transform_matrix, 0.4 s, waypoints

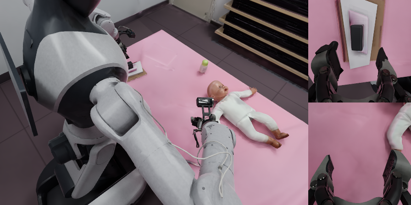R 363 -285 169, 47 57 -67, 78 -63 1, 90. L 327 353 170, 34 -4 -94, -12 -99 0, 60. Camera -83 -490 900, 36 47 -81, 79 -61 0
right matrix: 0.417 0.779 0.469 0.363 0.526 -0.628 0.574 -0.285 0.741 0.007 -0.671 0.169; gripper: 0.090
left matrix: 0.931 -0.119 0.344 0.327 -0.111 -0.993 -0.043 0.353 0.347 0.002 -0.938 0.170; gripper: 0.060

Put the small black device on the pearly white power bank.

right matrix: 0.412 0.781 0.469 0.363 0.525 -0.624 0.578 -0.285 0.744 0.007 -0.668 0.170
left matrix: 0.933 -0.126 0.338 0.322 -0.120 -0.992 -0.038 0.353 0.340 -0.005 -0.940 0.183; gripper: 0.061
